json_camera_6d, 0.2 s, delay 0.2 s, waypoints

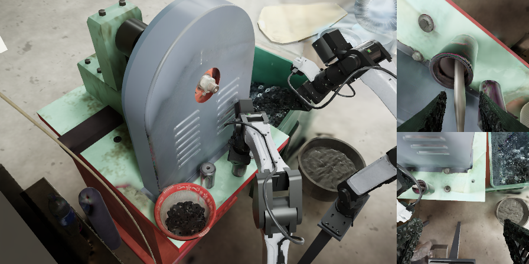R 309 -102 990, -34 32 88, 67 -57 47, 94. L 124 82 1086, -10 43 90, -18 88 -44, 40. Camera 1006, 0 -63 -78
{"right": {"position": [0.309, -0.102, 0.990], "rotation": [-0.657, -0.754, 0.021, 0.671, -0.571, 0.473], "gripper": 0.094}, "left": {"position": [0.124, 0.082, 1.086], "rotation": [0.978, 0.208, 0.008, -0.183, 0.878, -0.442], "gripper": 0.040}}

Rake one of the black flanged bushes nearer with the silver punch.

{"right": {"position": [0.309, -0.102, 0.990], "rotation": [-0.657, -0.754, 0.021, 0.671, -0.571, 0.473], "gripper": 0.094}, "left": {"position": [0.125, 0.083, 1.089], "rotation": [0.979, 0.202, 0.012, -0.176, 0.883, -0.436], "gripper": 0.040}}
